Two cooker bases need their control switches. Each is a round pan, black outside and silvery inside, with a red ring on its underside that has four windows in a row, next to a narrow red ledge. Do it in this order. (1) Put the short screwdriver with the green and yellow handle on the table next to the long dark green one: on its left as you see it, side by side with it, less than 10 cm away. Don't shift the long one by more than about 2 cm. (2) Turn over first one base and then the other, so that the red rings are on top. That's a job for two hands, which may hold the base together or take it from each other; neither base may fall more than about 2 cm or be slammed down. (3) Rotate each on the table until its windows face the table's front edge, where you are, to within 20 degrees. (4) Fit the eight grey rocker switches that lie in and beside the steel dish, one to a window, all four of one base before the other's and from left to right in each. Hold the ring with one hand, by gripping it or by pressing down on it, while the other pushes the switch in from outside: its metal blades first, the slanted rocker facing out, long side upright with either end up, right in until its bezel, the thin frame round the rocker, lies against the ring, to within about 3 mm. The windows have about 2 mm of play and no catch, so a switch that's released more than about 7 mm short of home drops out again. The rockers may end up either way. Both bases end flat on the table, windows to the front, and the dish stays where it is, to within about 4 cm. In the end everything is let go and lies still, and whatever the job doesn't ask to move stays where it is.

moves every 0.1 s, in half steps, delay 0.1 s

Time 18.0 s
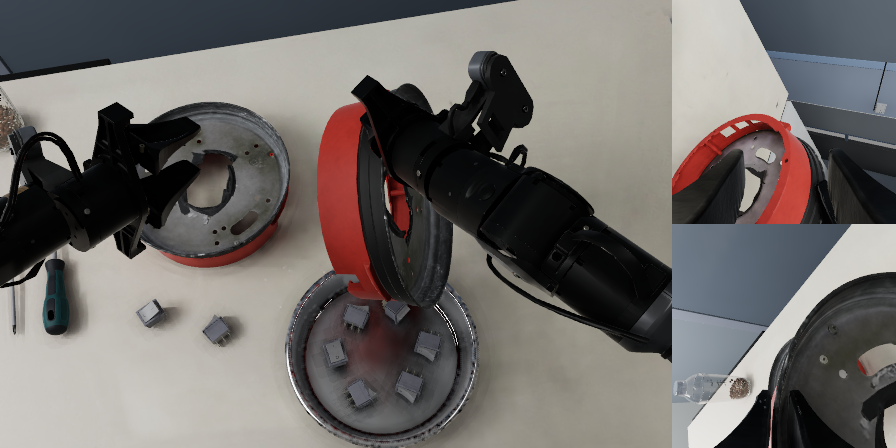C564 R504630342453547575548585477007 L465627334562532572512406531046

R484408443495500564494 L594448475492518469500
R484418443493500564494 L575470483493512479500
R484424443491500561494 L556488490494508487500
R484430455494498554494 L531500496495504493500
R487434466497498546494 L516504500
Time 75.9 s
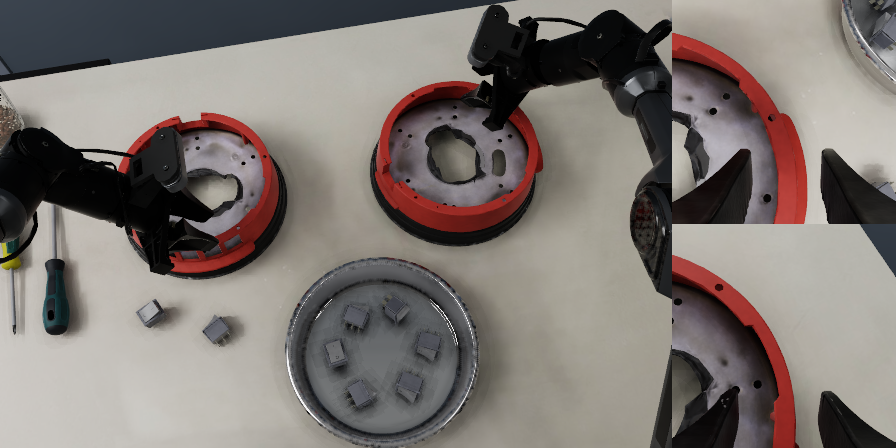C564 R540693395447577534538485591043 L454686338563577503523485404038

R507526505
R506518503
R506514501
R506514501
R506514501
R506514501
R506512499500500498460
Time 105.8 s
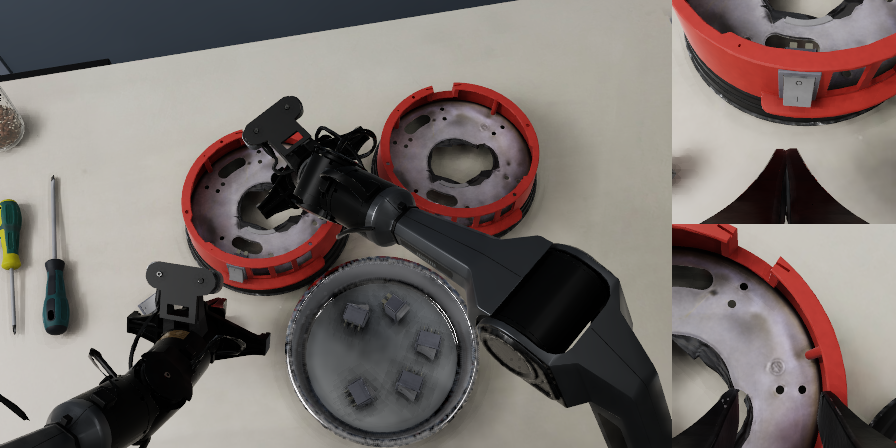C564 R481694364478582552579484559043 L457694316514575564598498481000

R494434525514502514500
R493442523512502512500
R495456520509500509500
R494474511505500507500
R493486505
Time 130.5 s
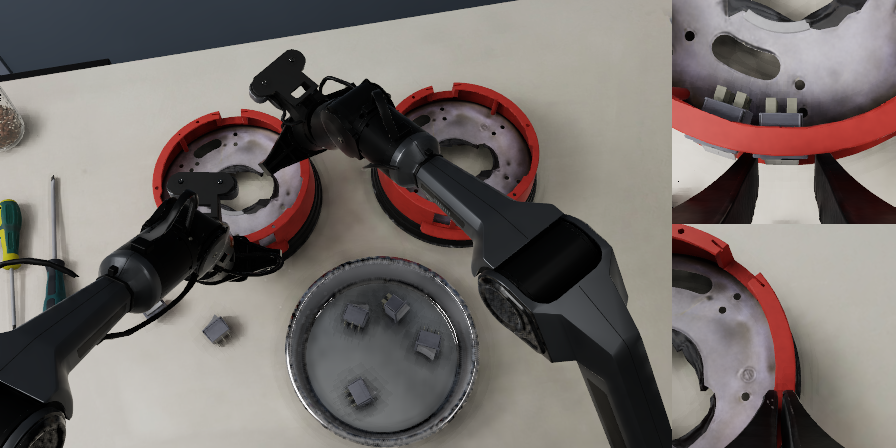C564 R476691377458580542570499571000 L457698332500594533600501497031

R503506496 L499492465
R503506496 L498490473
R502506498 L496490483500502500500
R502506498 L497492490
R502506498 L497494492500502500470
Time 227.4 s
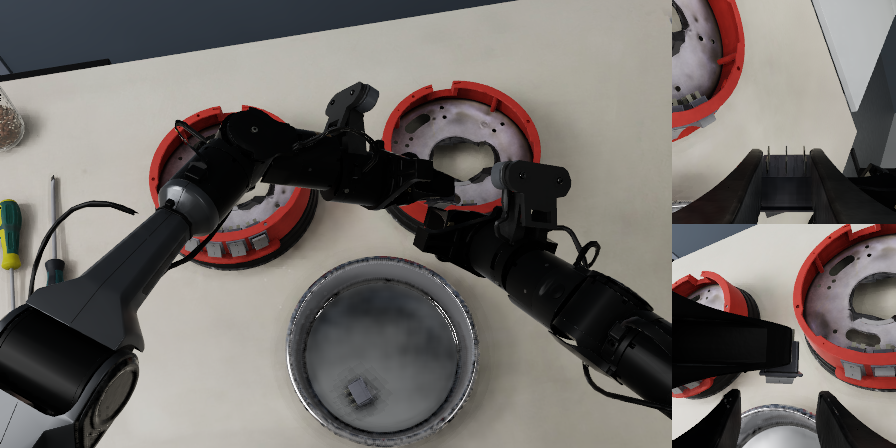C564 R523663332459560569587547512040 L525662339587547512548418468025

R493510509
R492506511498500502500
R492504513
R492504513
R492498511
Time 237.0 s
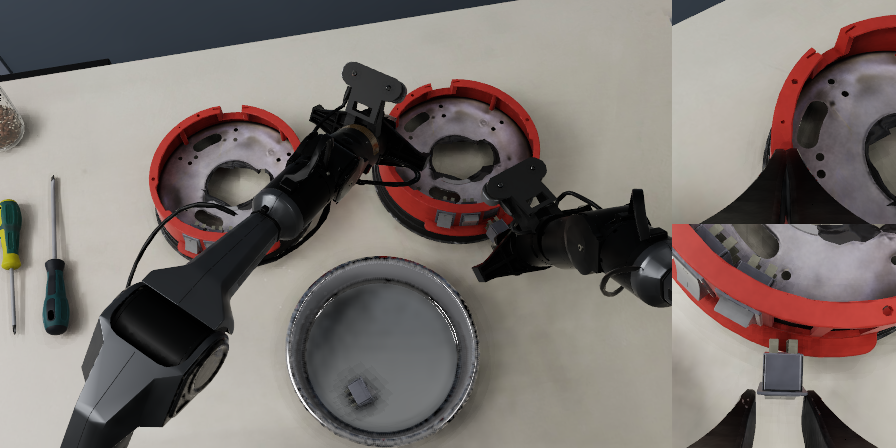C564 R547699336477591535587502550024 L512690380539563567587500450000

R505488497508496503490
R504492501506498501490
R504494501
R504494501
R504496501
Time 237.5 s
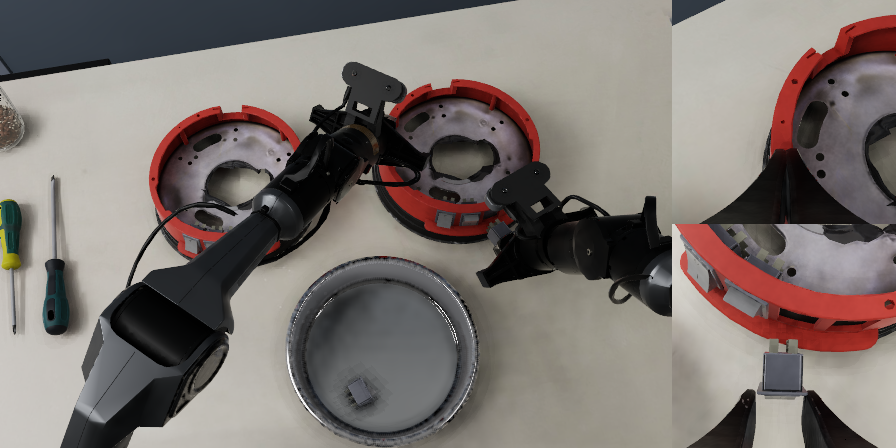C564 R547698336476590537586502552024 L512690380539563567587500450000

R504496501
hold
hold
hold
hold
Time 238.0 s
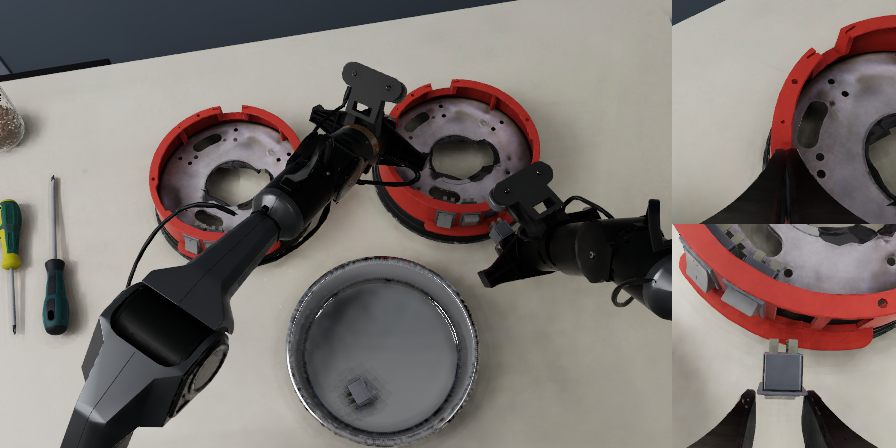C564 R548698336476589538586502551024 L512690380539563567587500450000

hold
R499500506
R498500512
R498500512
R496500514
R496502514
R496504512
R497504508
R497504506
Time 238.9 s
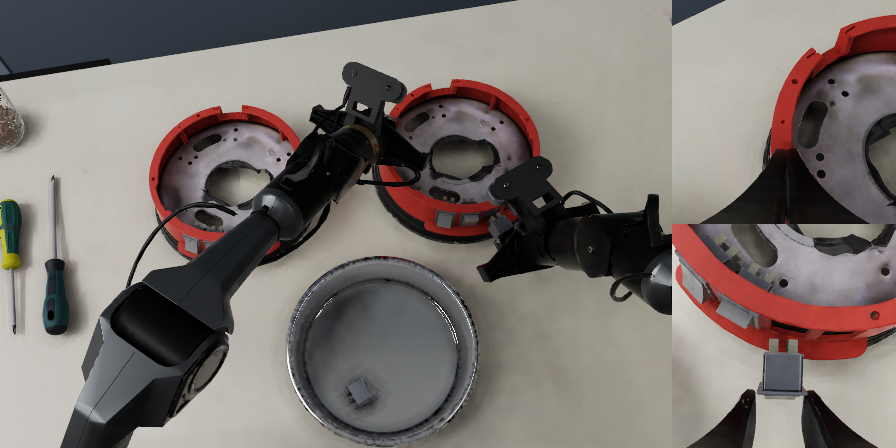C564 R548697338476589539586502551024 L512690380539563567587500450000

R497504504
R499504504
R499504504
R497502504
hold
R499500504
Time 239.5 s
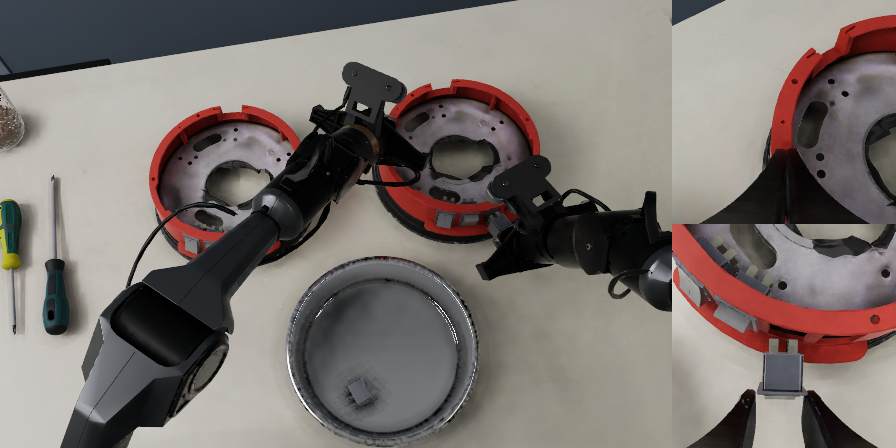C564 R547698338476589538586502551024 L512690380539563567587500450000

R497500508
R497500510
R497502508500500500490
R493502503
R488502500500496500490
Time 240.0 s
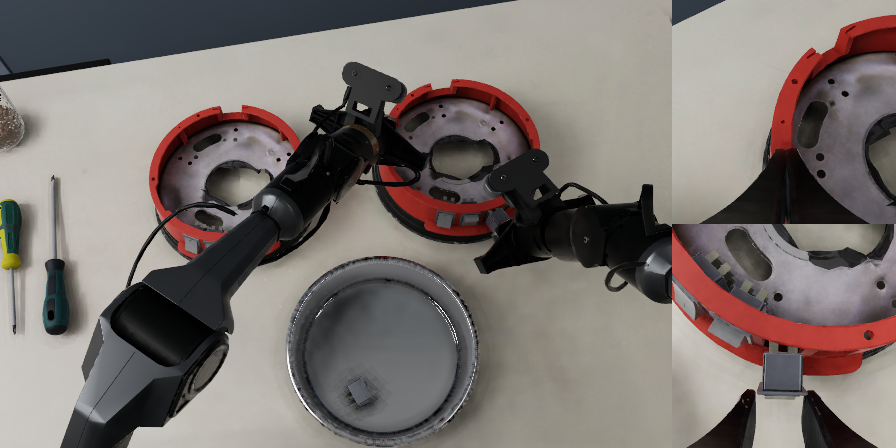C564 R547698340476589539586501551024 L512690380539563567587500450000

R488500500
R494500501
R501500504500500500490
R503500507
R505502507500502500490
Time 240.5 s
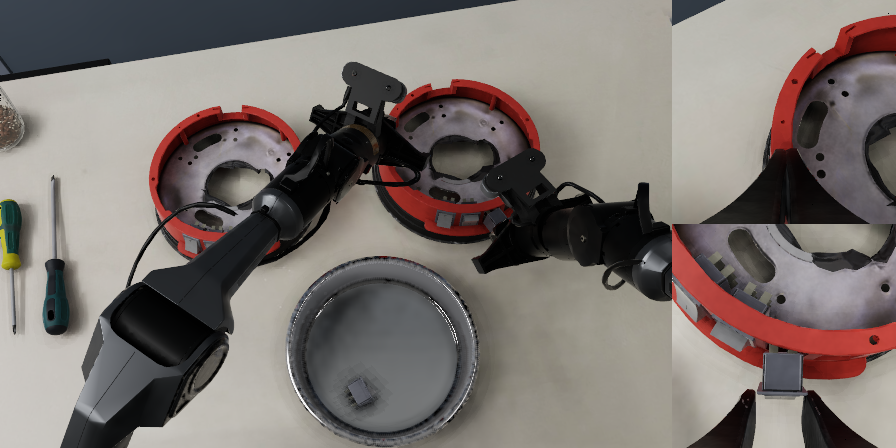C564 R546698341475589538586501552024 L512690380539563567587500450000

R505502505
R505502507
R499500506
R493500505
R500500500
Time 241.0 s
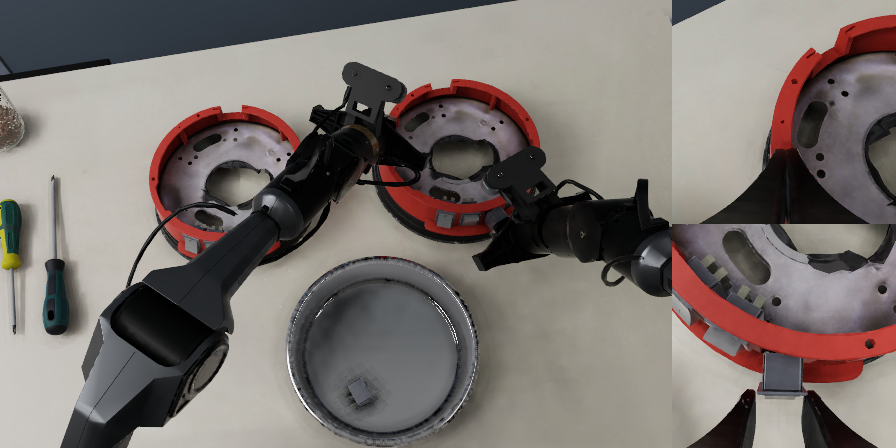C564 R547698342476589538586501551024 L512690380539563568587500450000

R500500500
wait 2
R502500502 L498504500
R505500507 L498506500
R499498508495510495490 L500506500
R491496509489520492490 L498506498
R491496509485530492490 L498506498
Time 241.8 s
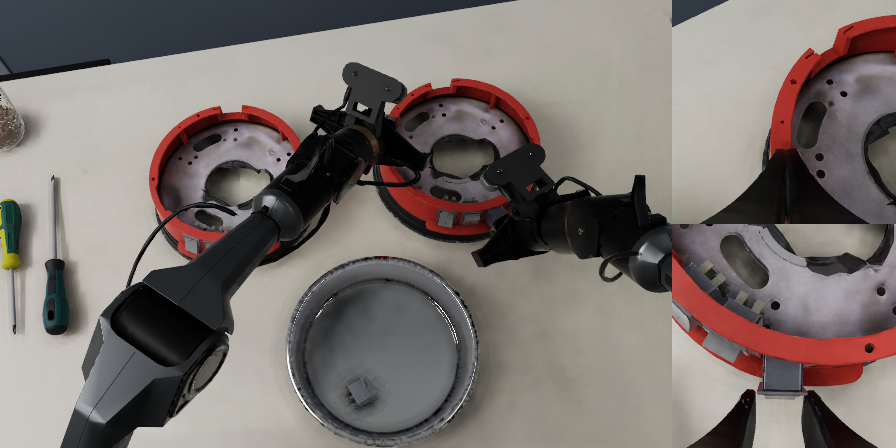C564 R546698343479590537588501548024 L513690380539562568587500450000

R491498507483530490490 L498506498
R493500503485524492490 L498504498
R496502501489518494490 L498506498
R498502500493510495490 L498506498
R500502498496506497490 L498504498
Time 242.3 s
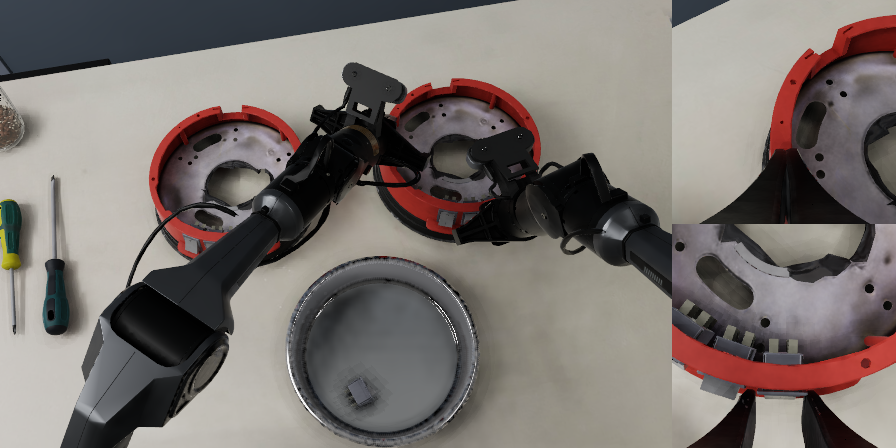C564 R545698345489594533594500533024 L513690380539562568587500450000

R500500498498502498514 L498506498
R500500498498500498507 L498506498
L498504498
L498504498
L498506498
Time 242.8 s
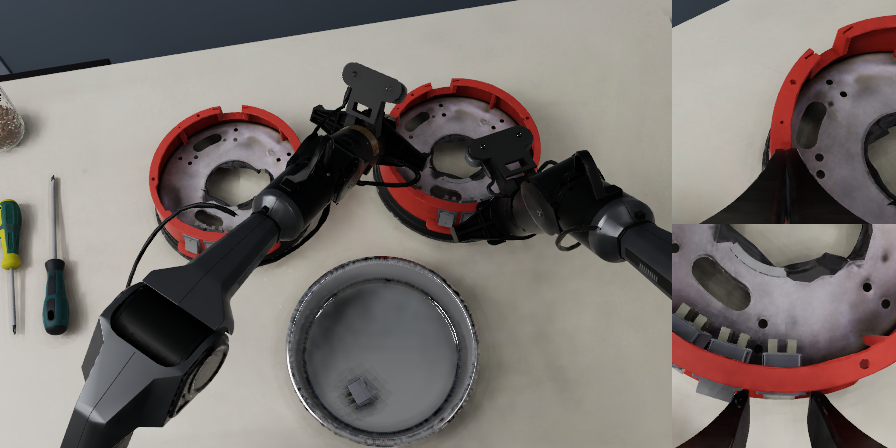C564 R545698345490594532595499532031 L513690380539562568587500450000

L498504498
L498504498
R508498489 L498504498
R513496482500502500500 L498504498
R518494476 L498504498
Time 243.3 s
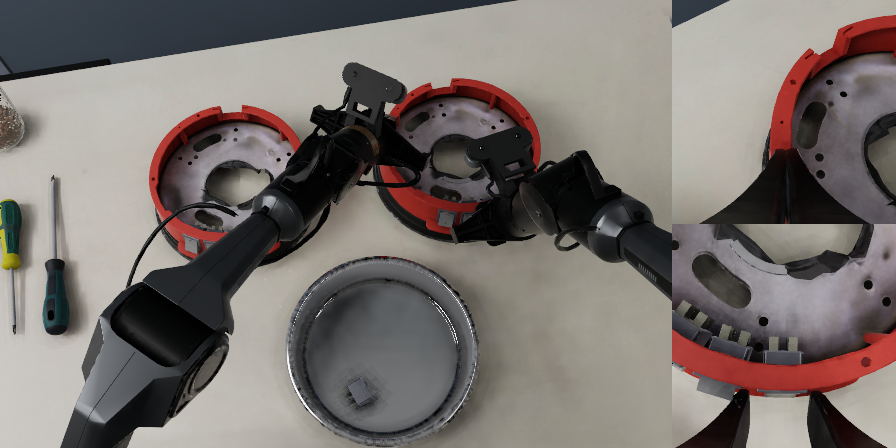C564 R545698344490594531595499533031 L513690380539562568587500450000

R513494480 L498504498
R510494487 L498504498
R509496491 L498504498
R507496493502502500469 L498504498
R507496495502502500469 L498504498
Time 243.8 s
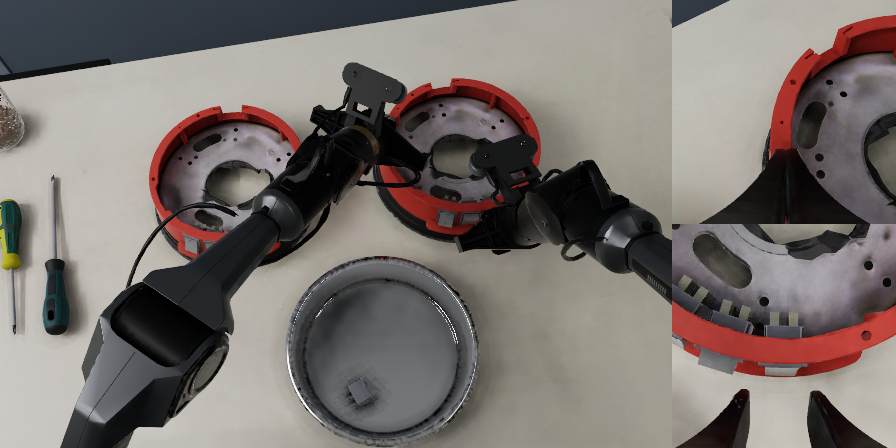C564 R546697342490595531595499532015 L513690380539562568587500450000

R507496497502502500485 L498504498
R504496499 L498504498
R505496497 L498504498
R504496499 L498504498
R497498504 L498504498
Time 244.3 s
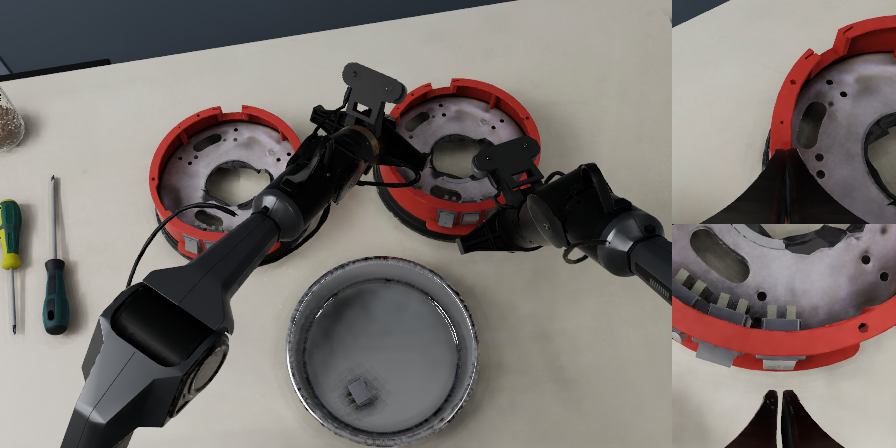C564 R547697341491594531595499532000 L513690380539562568587500450000

R493498509502498502500 L498504498
R486498512 L498504498
R486498514 L498504498
R486498514 L498504498
R488502514 L498504500
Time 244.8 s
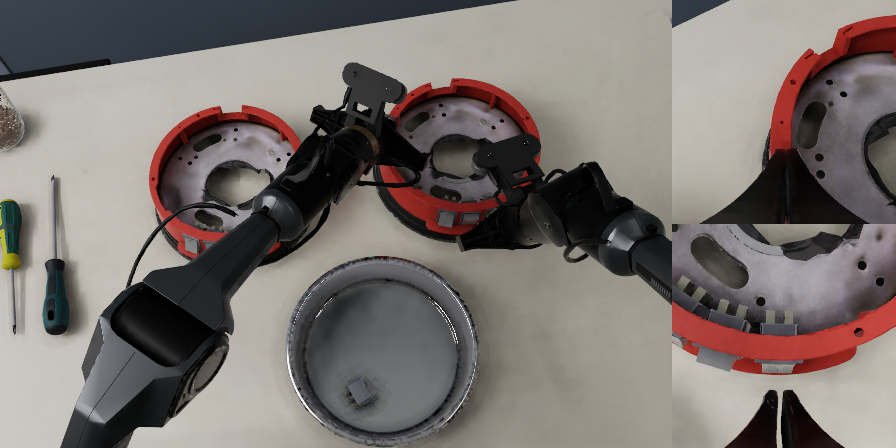C564 R546696342490594533595499532000 L513690380539562568587500450000

R490504511 L498504498
R491504507 L498504498
R491504505 L498504498
R493504503 L498504498
R493504503 L498504498
R493504503 L498504498
R493502503 L498504498
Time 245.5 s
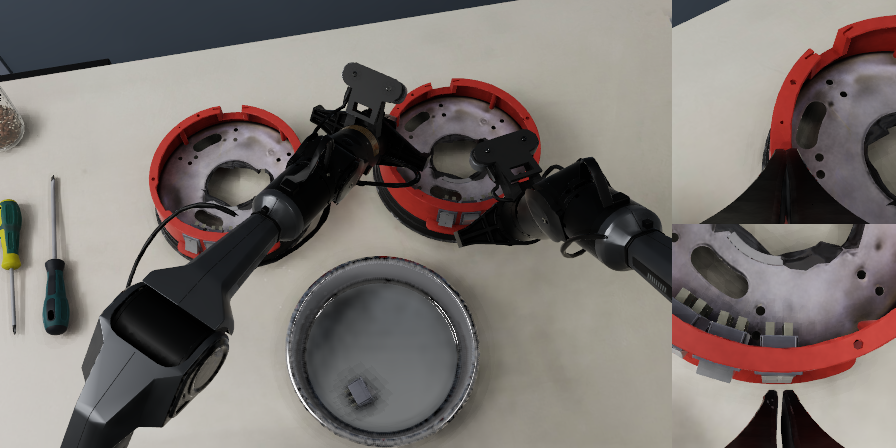C564 R546697344490594533595499532000 L513690380539562568587500450000

R494502501 L498504498
R496500499 L498504498
L498504498
L498504498
L498504498
L498504498
L498504498
R503498492 L498492500
R506494485 L498482500
R518476476504502501514 L498460488497500504500
R529458468508506503508 L495438477495502505500
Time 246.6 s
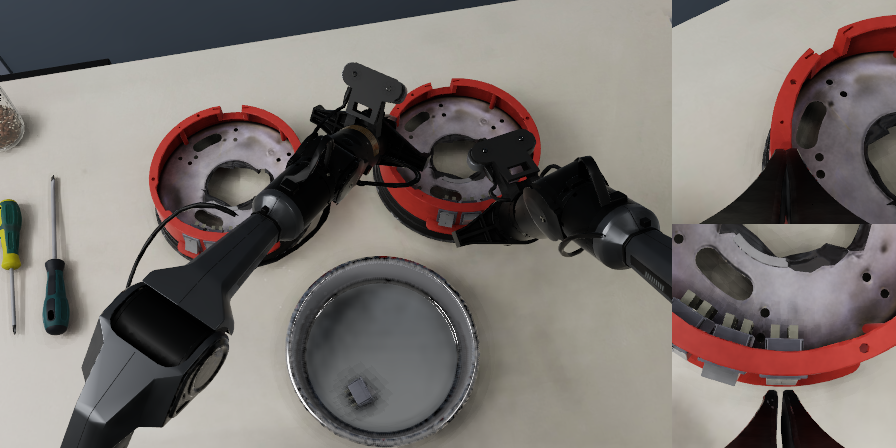C564 R546696343490594533595499532004 L512690380539563567587500450000

R538436477515510508533 L490440440488506512514
R544426490521514511529 L489442411484512516508
R538436499519512509520 L490448387481518518509
R530450502515510506505 L492454374481520518500
R518474501510506503500 L493456368483522518509
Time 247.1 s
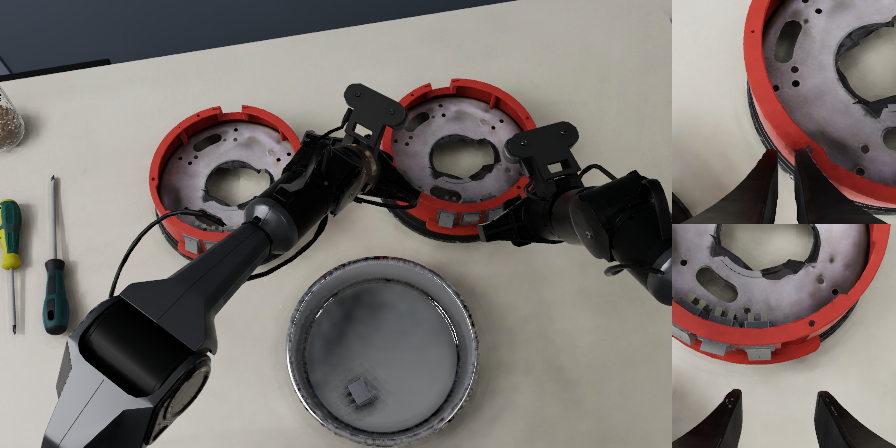C564 R551682342486588545596501527040 L507691358530581550583504444012

R512490498506504503500 L494452370486524514507
R511498495 L496450372486526512510
R508498497 L496452372486528512508
R507496497 L496456372488530512510
R506496499 L496458372488530510507
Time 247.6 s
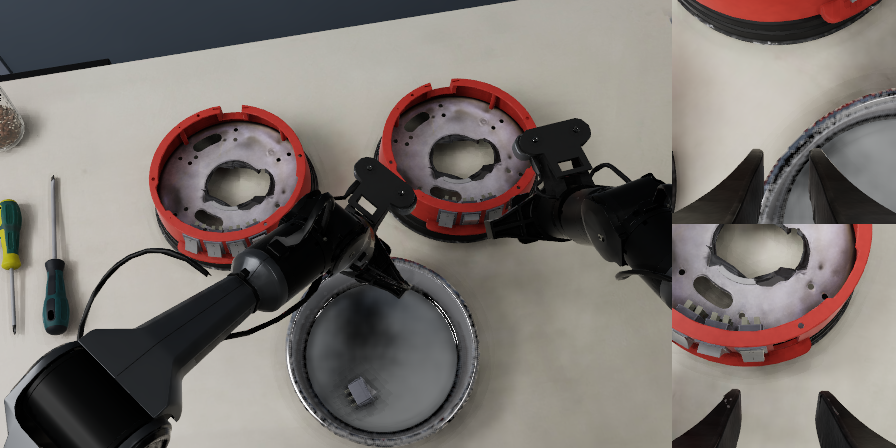C564 R552681341486588546597502526040 L502692327521594527570505429028

R506498499 L496460370488532510510
R504498501 L498462370486534510507
L501470379487534508507
L502476387489534506500
L507492420494526501500
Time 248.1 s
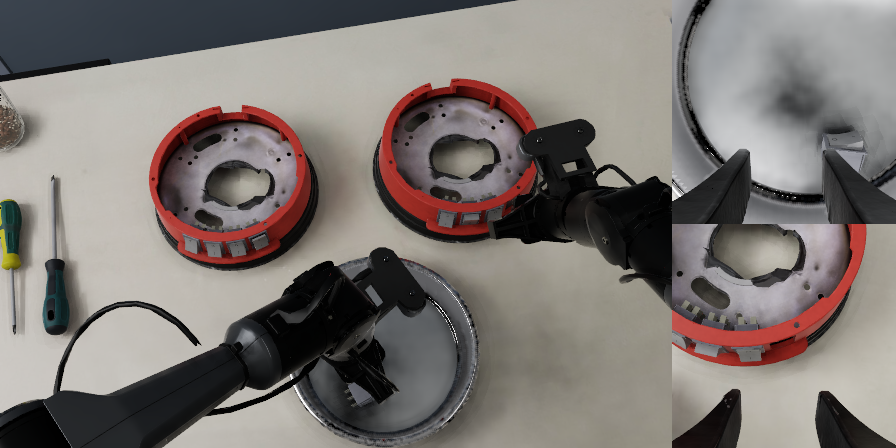C564 R553681341486587547597502525040 L497693297509599508552502415041

L515506450499520496500
L522506485503510490500
L529500506508506485500
L532488517509502483500
L532480519508502485500
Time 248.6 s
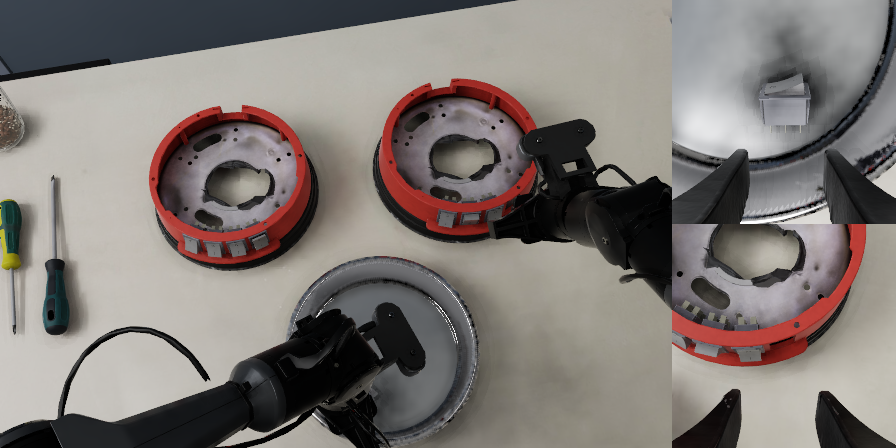C564 R553681341486587547597502525040 L495699288506600503545500411041

L532476519508502485500
L531474521508502485500
L531474521508502485500
L531474521508500485500
L528474518508500487500
L520478515505500491500
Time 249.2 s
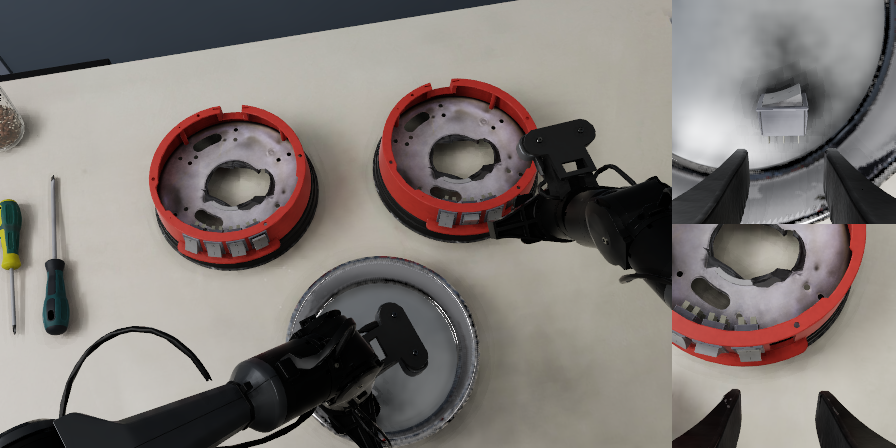C564 R553681341486587547597502525040 L498699289509600504544500410041

L511484510505500493500
L505490505
L502494502
hold
hold
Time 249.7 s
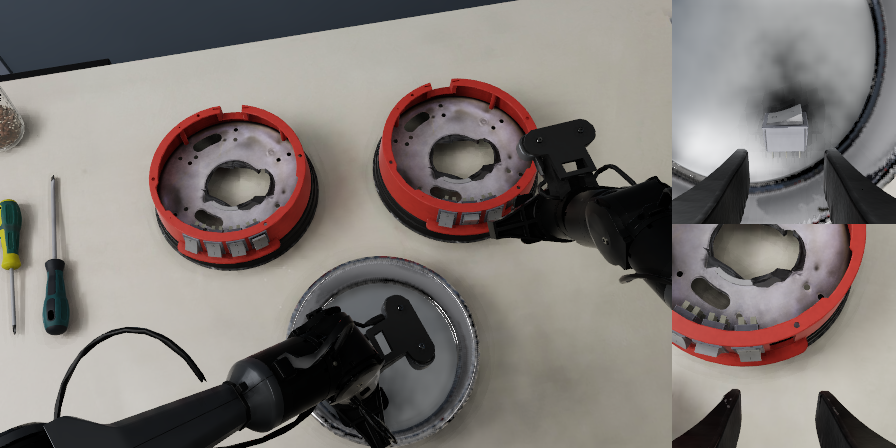C564 R553681341486587547597502525040 L500696290512599506544500410041

L496502497
L496502497
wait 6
L502508502
L502516502
L501532504
L501548504
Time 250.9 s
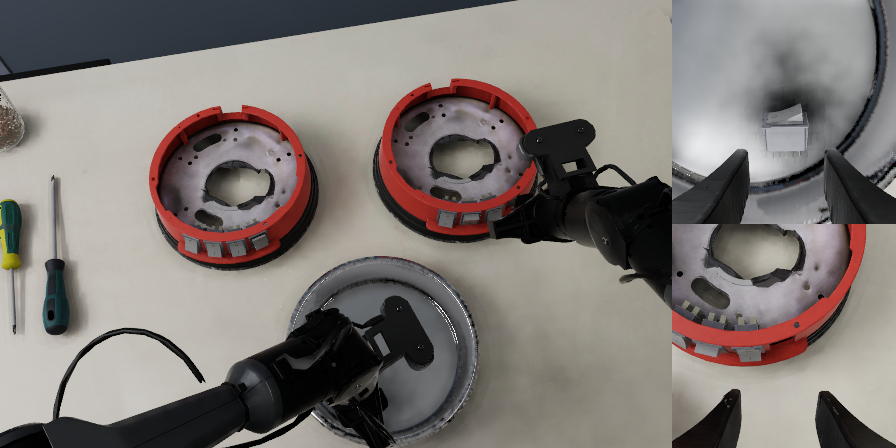C564 R553681341486587547597502525040 L500697290513599507544500410041

L502558502
L502560500
L502548500
L500538500
L500526498
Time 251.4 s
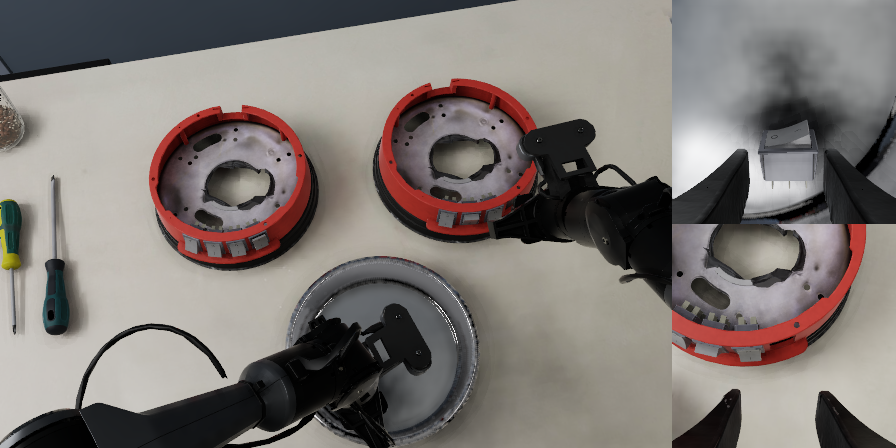C564 R553681341486587547597502525040 L500706291513599507544500410041

L500518498
L498512498
L498512498
L498512498
L498512498
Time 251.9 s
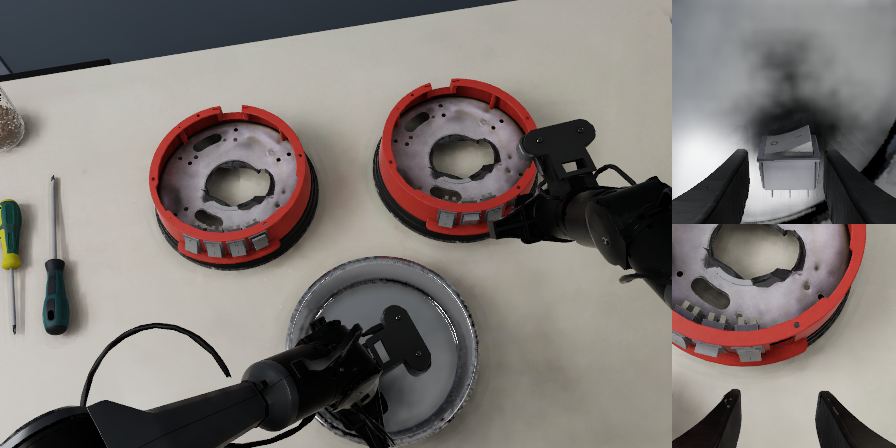C564 R553681341486587547597502525040 L500707291513599507544500410041

L498508498497500504460
L498506500498500502460
L500502500498500502472
L500502500500500502472
L500502498500500502472
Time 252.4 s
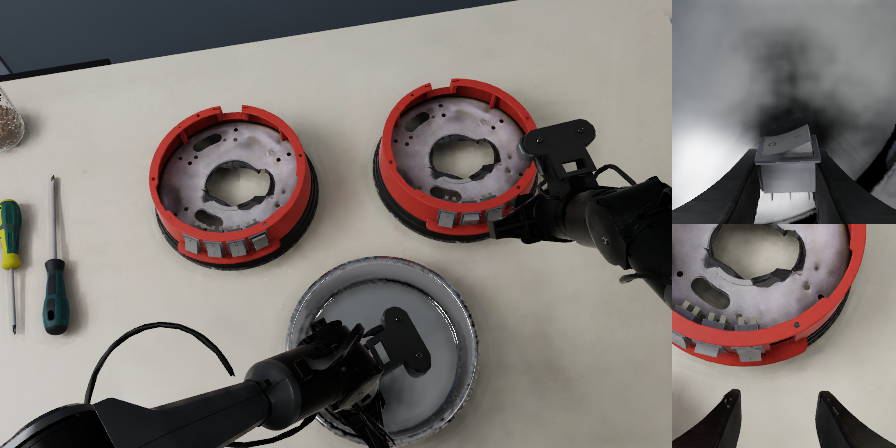C564 R553681341486587547597502525040 L500708291513599506544500410028

L498490498
L498476500
R484496488497494504500 L498450502504504501490
R467494475495490507500 L497424504508506501490
R433484446489478519500 L498414512522520501490
R404478420484468528500 L495418518536534503490
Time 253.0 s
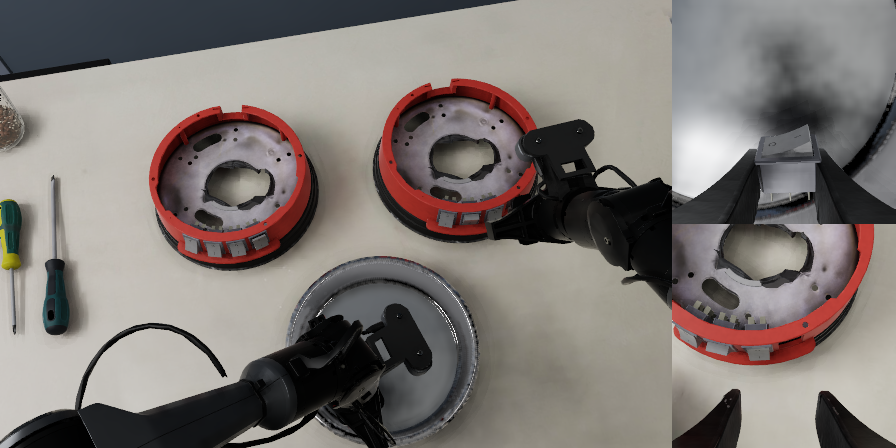C564 R549679339481587546596507528040 L499701291511599508541503409028

R383474400480458538500 L493430523549548507490
R372472391478452543500 L488442525555558508490
R369470386477448547500 L490446529560562507490
R367468384479446549500 L491444531560566507490
R369468384478446551500 L493440531558568506490
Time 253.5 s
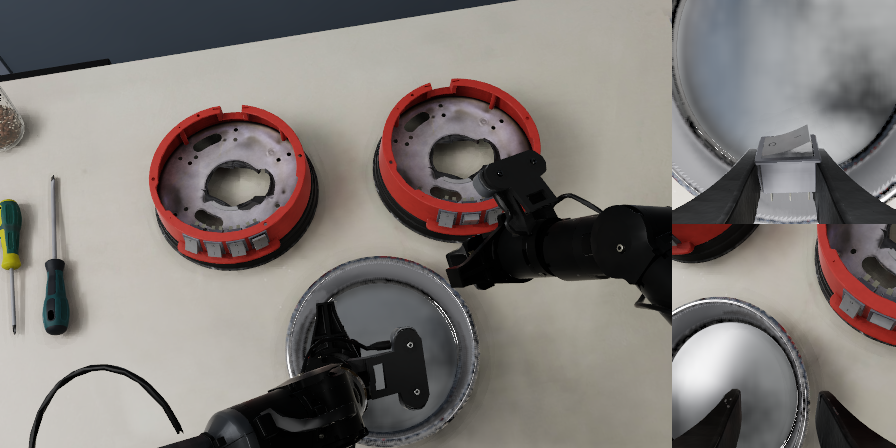C564 R524672319444579523576539551040 L496691295512592536502536407028

R371466384478446553500 L496438530558568504490
R383480402481456546500 L493436531556570506490
R394498420483464536500 L493436533556570506490
R425514449487478520500 L491434531551566507490
R448520470493488509500 L489434533549562509490
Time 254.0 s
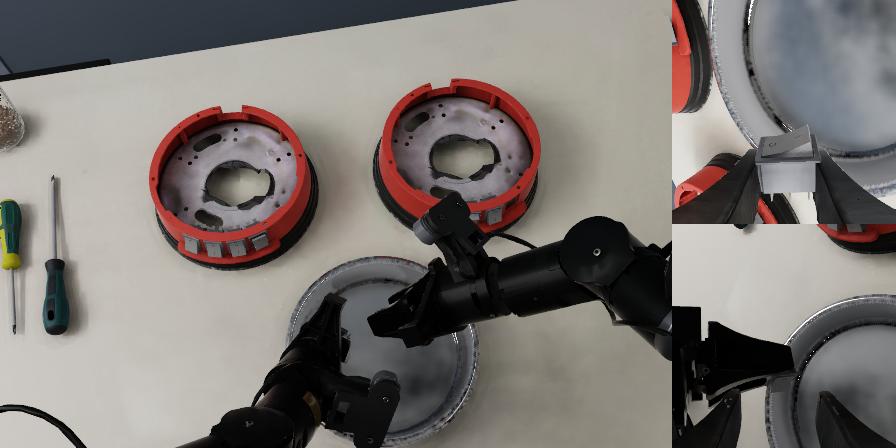C564 R501667301420560496545564562040 L493681302530576557459565436028

R474518486495494503500 L490444525539548508490
R487514494 L495456518529538506490
R493512493 L499470506518522503490
R495510491 L500480500508510499490
R497508492 L500486498505504497490
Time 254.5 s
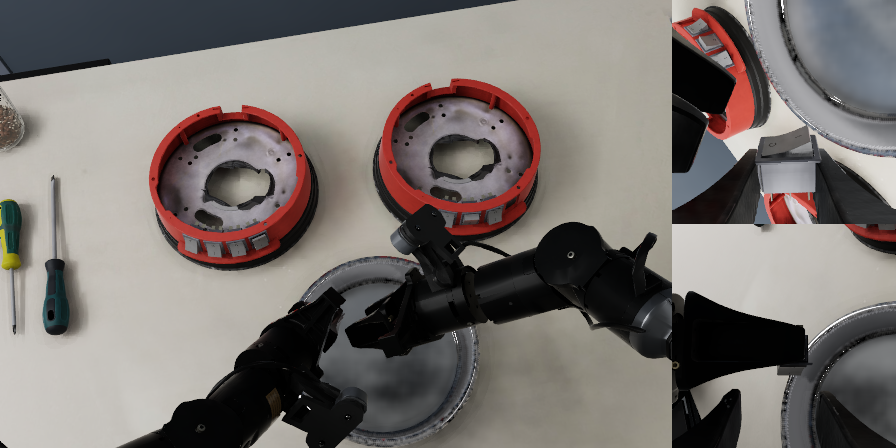C564 R498669301419558496543565563040 L492675305540568562443571460028

R497508492 L500486500
R499508494 L500486500
R499506494 L498486500
R499502494 L498490500
R499500496 L500496500
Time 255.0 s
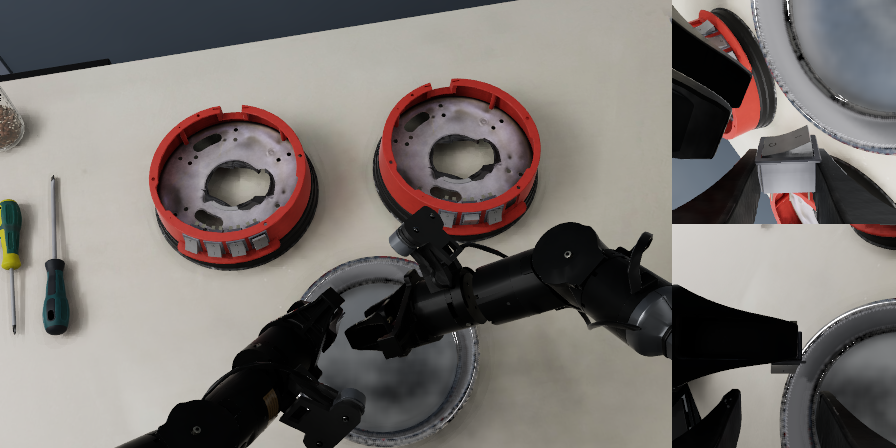C564 R498670301419559494543565562040 L492673305542566562443572461028

hold
hold
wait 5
R496504501
R490508503500498498500
R485512504503498496500
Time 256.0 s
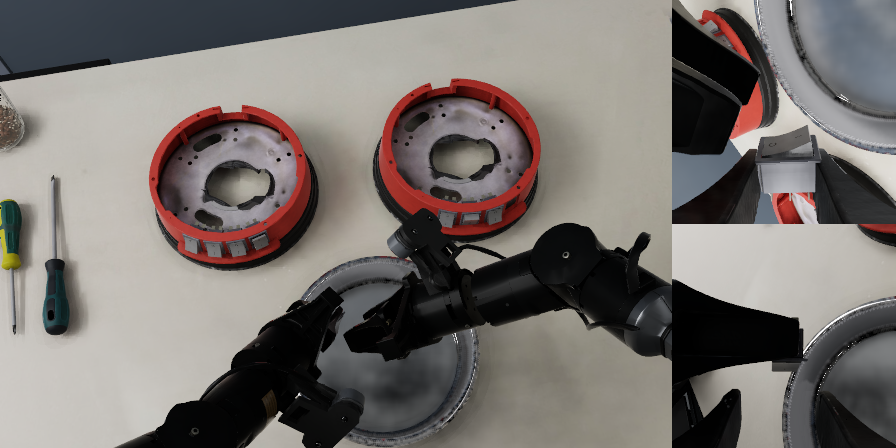C564 R498671300419559492542566562040 L492673305542566562444573461028

R483510508503498496500
R484508514505498497500
R486506516505500497500
R490504515
R490504515505500497500
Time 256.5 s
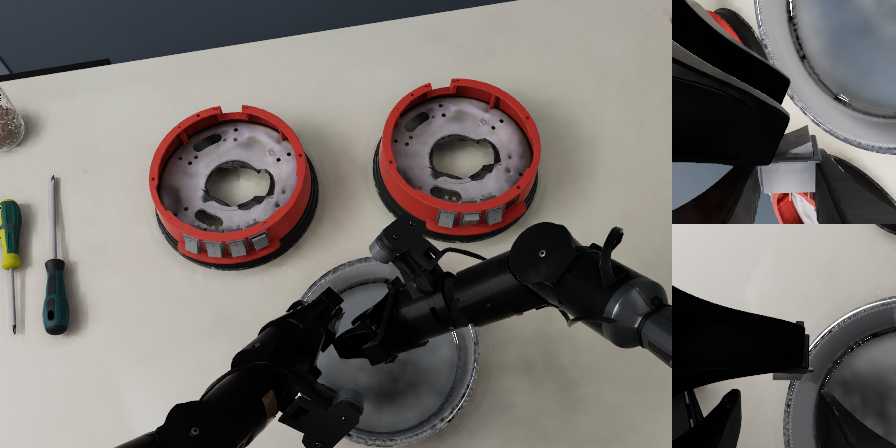C564 R494673299421560490542566563040 L492673305542566562444573461028

R488506516
R490504515
R496502514
R498500514
R500498512
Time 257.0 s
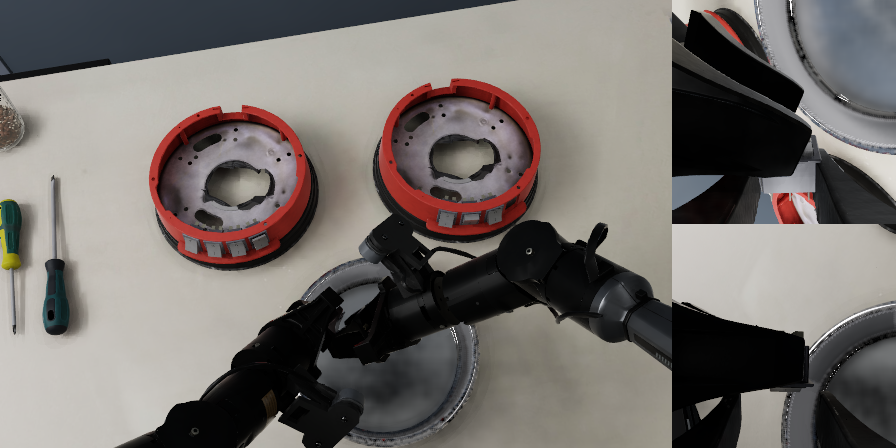C564 R493674300422561489542565563040 L492673305542566562444573461028

R500498512
R500498512
R499498510
R499498506
hold
hold
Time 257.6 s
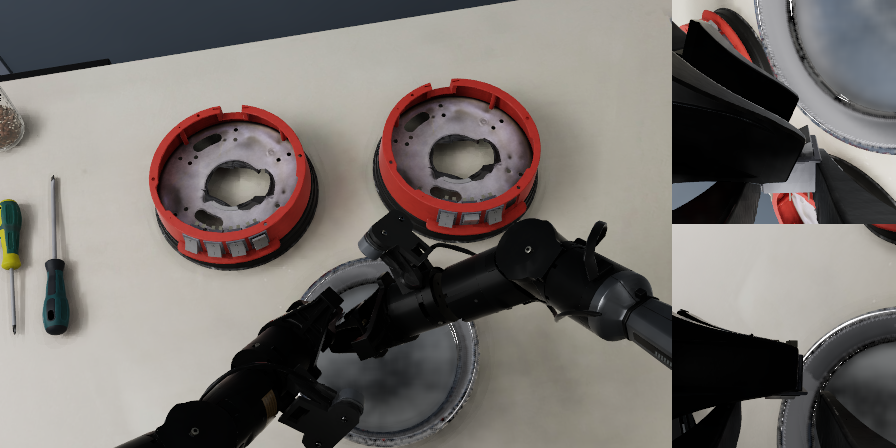C564 R493674301421561491543564564040 L492673305542566562444573461028

hold
R500500500500500498460
R500500500500500500460
R500500500500500500476
R502500500500500500477
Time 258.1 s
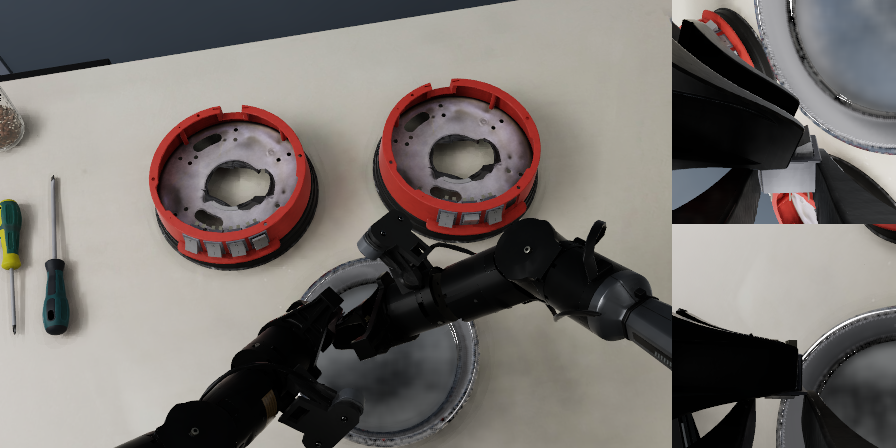C564 R493674301422562491543564564024 L492673305542566562444573461028

R500500500500500500477
R500500500500500500477
hold
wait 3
L500500500500502502514
L500500500500502500512
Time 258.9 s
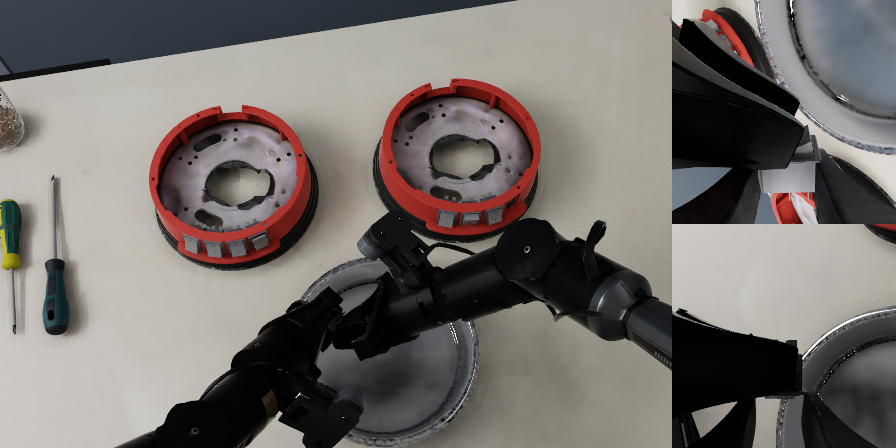C564 R493674301422562491543564564024 L491673305542566562444573461029

L497492492502502500510
L495484481
R517506510505504495490 L492478489495488491500
R533512521508508489490 L492478499492480487500
R573524541515518478490 L502490543481460479492
